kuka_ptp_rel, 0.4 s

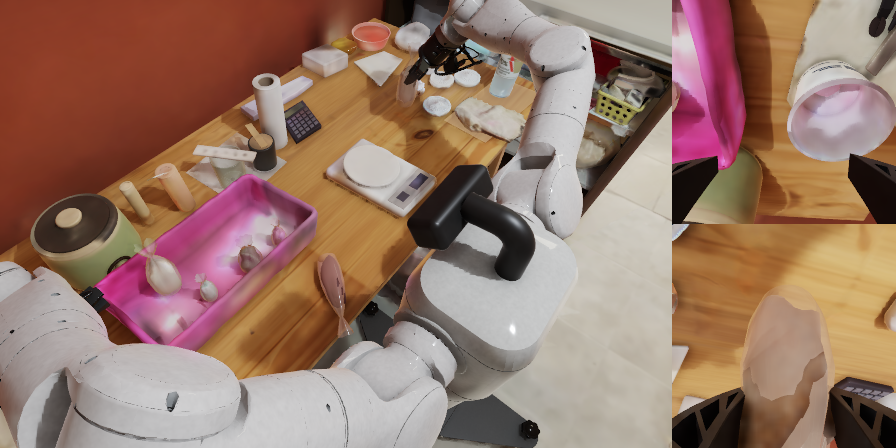R joints 51 -25 -79 -51 -103 -31 -55, 487 -592 182, 48 14 -87, -26 96 1, 39. L joints 108 54 -80 -94 35 -38 2, 480 427 206, 42 4 -91, -9 100 0, 89. Camera -28 321 868, 39 -45 -81, -76 -65 0

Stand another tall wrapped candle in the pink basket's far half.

R: PTP_REL {A1 0.42, A2 -0.46, A3 -0.16, A4 0.45, A5 -0.13, A6 -0.36, A7 -0.74}
R: GRIP(28.3)
L: GRIP(89.4)
